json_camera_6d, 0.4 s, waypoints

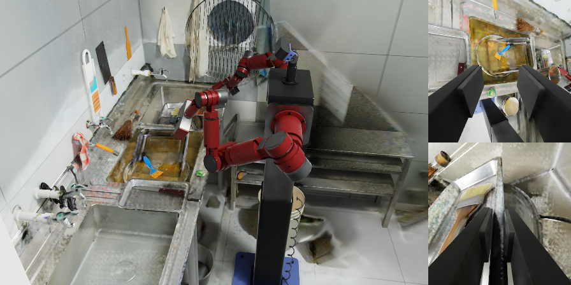R -140 -262 2568, -82 55 16, 7 -17 98, 12. L -165 -53 1670, -41 40 82, 19 -84 50, 40. Camera 1364, 0 -83 -56
{"right": {"position": [-0.140, -0.262, 2.568], "rotation": [-0.565, -0.819, -0.099, 0.074, -0.171, 0.983], "gripper": 0.012}, "left": {"position": [-0.165, -0.053, 1.670], "rotation": [-0.891, -0.361, -0.274, 0.186, -0.843, 0.505], "gripper": 0.040}}

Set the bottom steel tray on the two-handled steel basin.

{"right": {"position": [-0.140, -0.262, 2.569], "rotation": [-0.565, -0.819, -0.098, 0.075, -0.170, 0.983], "gripper": 0.040}, "left": {"position": [-0.165, -0.053, 1.671], "rotation": [-0.892, -0.361, -0.274, 0.186, -0.843, 0.505], "gripper": 0.039}}
